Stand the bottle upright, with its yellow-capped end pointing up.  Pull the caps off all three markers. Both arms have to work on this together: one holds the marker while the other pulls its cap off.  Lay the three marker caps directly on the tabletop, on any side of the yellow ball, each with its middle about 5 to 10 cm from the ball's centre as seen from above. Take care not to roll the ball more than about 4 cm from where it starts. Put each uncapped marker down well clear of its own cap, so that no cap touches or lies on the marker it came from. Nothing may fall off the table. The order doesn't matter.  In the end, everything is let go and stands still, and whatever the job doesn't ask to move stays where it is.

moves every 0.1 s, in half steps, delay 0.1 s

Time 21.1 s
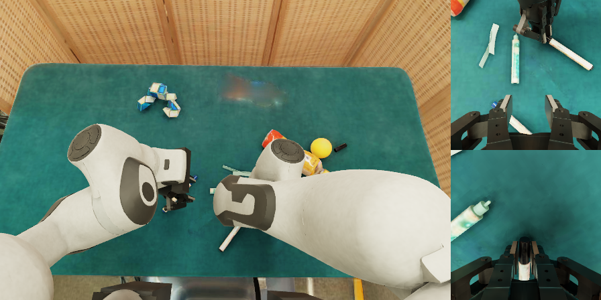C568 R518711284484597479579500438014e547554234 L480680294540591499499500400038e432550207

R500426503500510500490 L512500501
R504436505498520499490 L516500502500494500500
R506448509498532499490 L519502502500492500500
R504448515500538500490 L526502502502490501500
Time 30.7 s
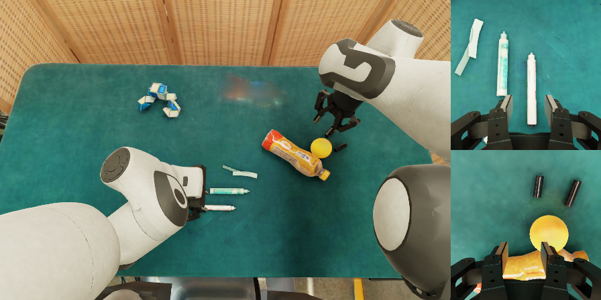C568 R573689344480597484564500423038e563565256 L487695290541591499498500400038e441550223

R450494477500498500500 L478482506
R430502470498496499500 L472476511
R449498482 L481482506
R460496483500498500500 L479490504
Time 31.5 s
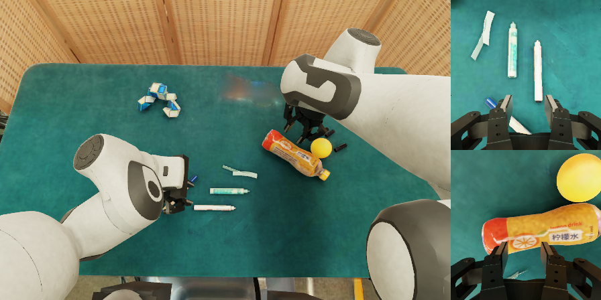C568 R550688336481597482567500425038e557560249 L477689294541591499498500400038e436549215

R454498478500498500500 L474494508
R432498471502496501500 L465492514
R449498482 L476492509
R459500482500498500500 L478494509
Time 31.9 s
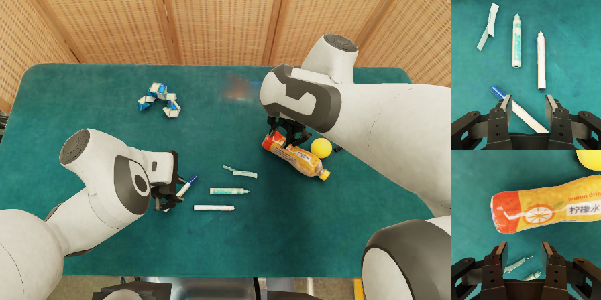C568 R539688332481597482568500427038e555559246 L472688296541591499498500400038e435549214

R451498478 L476492509
R428496473500496500500 L465490514
R450496480 L477492510
R460498483 L478494509
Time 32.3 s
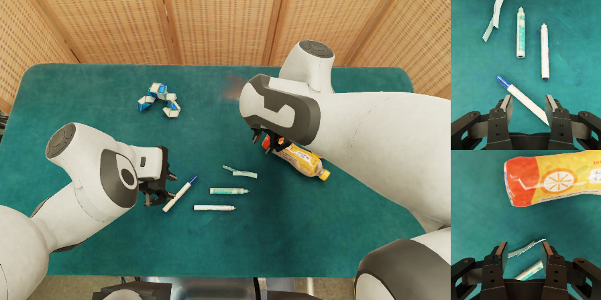C568 R527688328482597482570500428038e552558244 L466686298541591499498500400038e434549214

R453500480500498500500 L476494509
R428498473 L465492514
R450498480 L477492510
R460498483500498500500 L480492510
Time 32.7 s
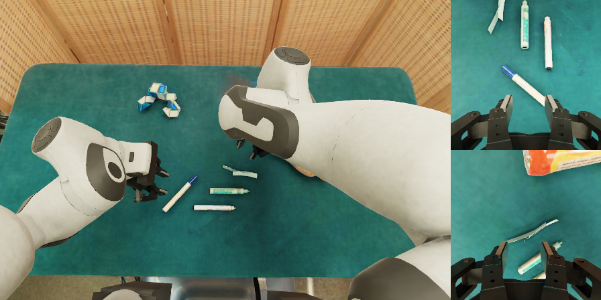C568 R516688324482597482571500429038e550557242 L461685300541591499499500400038e434549214

R454498481 L474494511
R429498472499496502500 L465492514
R450498480 L477494508
R460498483502498501500 L478494509
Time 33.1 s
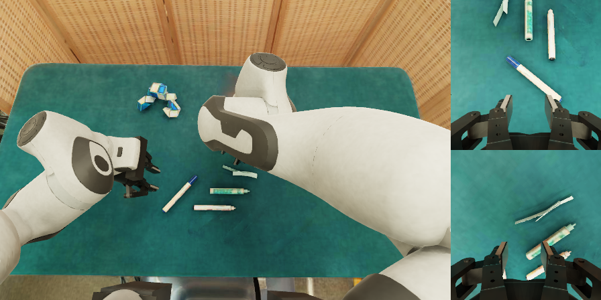C568 R504688320482597481572500431038e547557241 L455684302541591499499500400038e433549214

R452498481 L474494511
R429500472500496500500 L465492514
R452500481 L478496509
R461504488 L480496510
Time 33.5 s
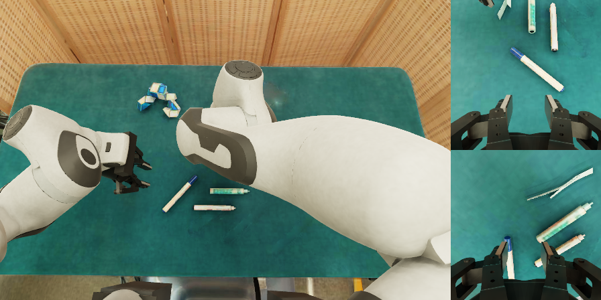C568 R494688316482597481574500432038e545557240 L450682304541591499499500400038e433549215

R454508485500498500500 L473494512
R435510476 L468492513
R450508483 L476494509
R481518496500498500500 L485496506
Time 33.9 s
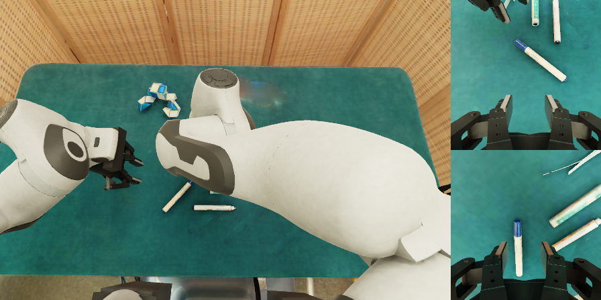C568 R482689312483597480575500434038e541559242 L444681306541591499499500400038e432549216

R493526500 L487498508
R492530497 L488496506
R491520496 L491498506
R494512498 L492498504
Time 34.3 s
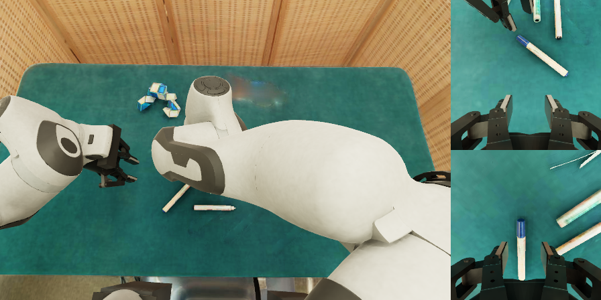C568 R480694311483596480575500434038e540560244 L442681308541591499498500400038e432549217

R494512498 L492498504
R494514498 L493498502
R494512498 L495498504
R494510498 L493498502
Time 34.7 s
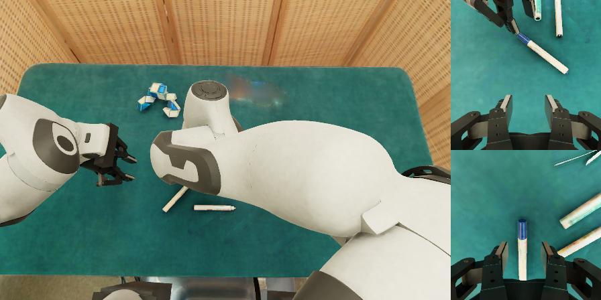C568 R478697310483597480575500434038e538562246 L440680308541591499498500400038e431549217

R496508499 L495500504
R497504500
hold
hold
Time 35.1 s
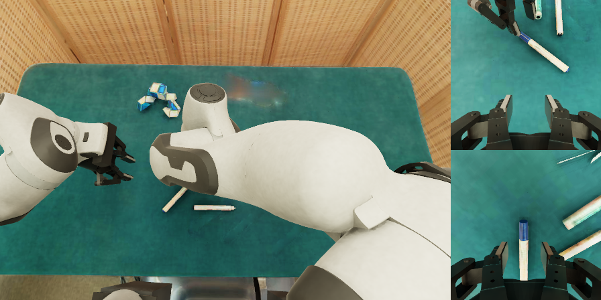C568 R478699310483597480575500434038e538563247 L439680309541591499498500400038e431549218

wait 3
R500524500
R500548500
R499558502
R496546502
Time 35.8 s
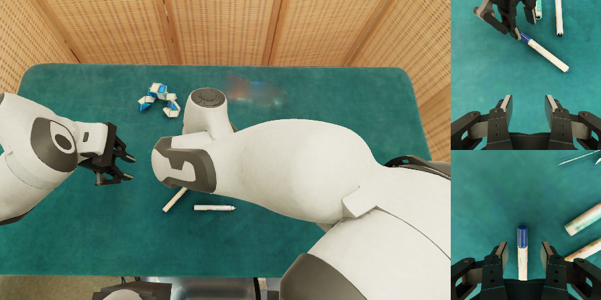C568 R478703310483597480575499434038e537564249 L439680309541591499498500400038e431549218

R495524504
R496518502
R499514502500498500461
R497508500500498500461
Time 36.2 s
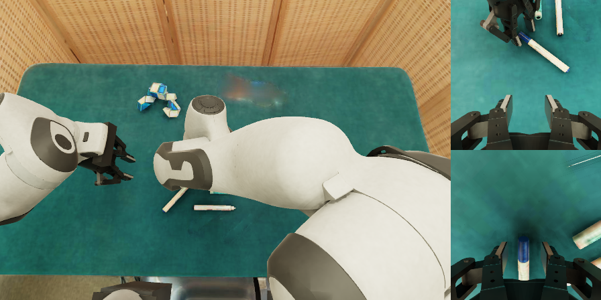C568 R478710310483597480575500434038e535568254 L439680309541591499498500400038e431549218

R497502500502500501465
R499500502502500501475
R500502500500500500485
R501502498500498500487
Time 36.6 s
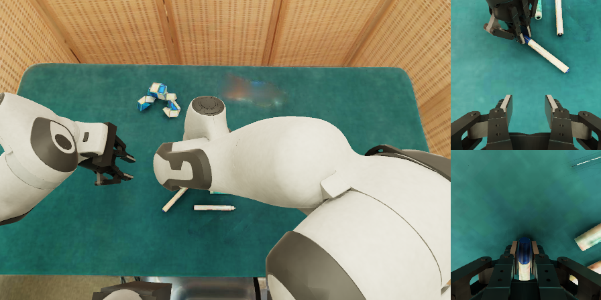C568 R477711311483597480575500434014e535568254 L439680309541591499498500400038e431549218

R504472498500504500487 L518500499500498500500
R508442499500508500487 L536500499
R511426498500510500490 L544500498502496501500
R521436496498522499490 L551498498502494501500
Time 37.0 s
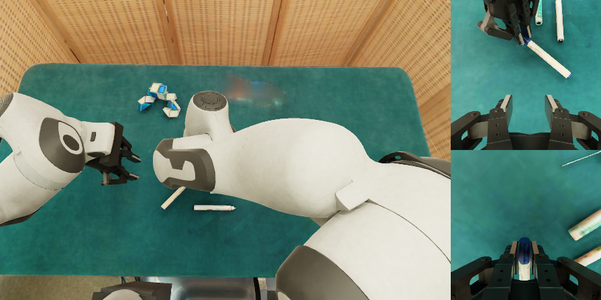C568 R478703311482597481573500431014e537565250 L444680309541591499499500400038e432549218

R530452497498534499490 L562498497500494500500
R522470497500520500490 L544500498
R522468497502520501490 L543500500502496501500
R527466498500532500490 L548500499500494500500
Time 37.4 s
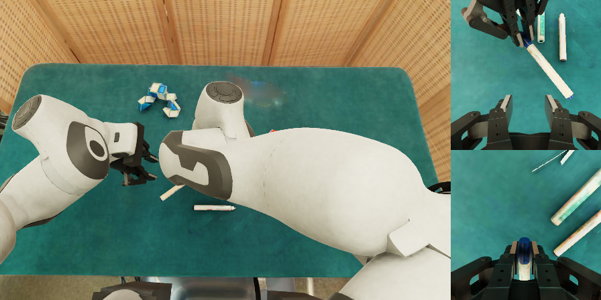C568 R483694311479597484559500419014e541558241 L455680309541591501502500400038e433549216

R527472498501522498490 L547500498
R535480496500520500490 L546500499500496503500
R545492496500532500490 L550502500500494500500
R543492500502522501490 L547502498
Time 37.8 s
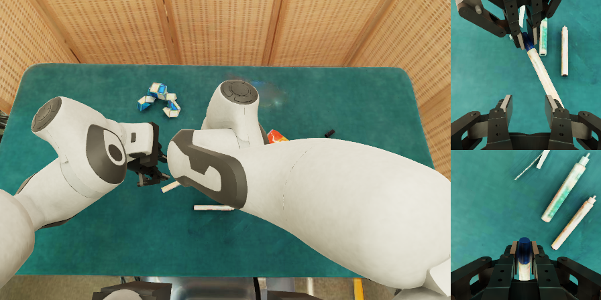C568 R489689311476596489541499409014e545555235 L465680308541591502505500400038e435549216

R539492494500516500490 L537502500
R533500500500520500490 L529500502502496501500
R549504502501522498490 L544498501
R532500497501514498490 L531502498
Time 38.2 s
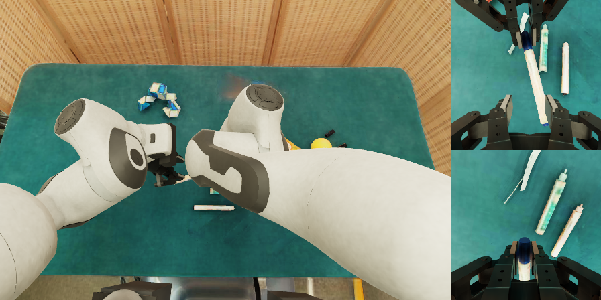C568 R498688311475597493526500403014e547553231 L474680308541591503506500400038e436549217

R518498496500510500490 L516502502500496500500
R517500500500512500490 L513500502
R524500498502510501490 L520500500
R518500499502508501490 L516500499
